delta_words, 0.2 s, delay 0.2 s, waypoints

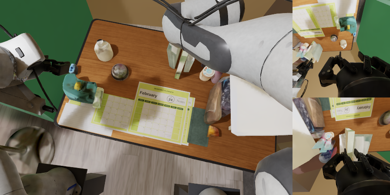R 160 644 444, 6 99 11, -94 2 34, 36. L -276 552 299, 17 84 51, -95 0 31, 70. Camera 856, 0 95 31, 100 0 0

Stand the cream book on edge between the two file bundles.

R left 3 up 41 near 12 tipnear 1 open 13 L right 0 tipaway 0 open 1
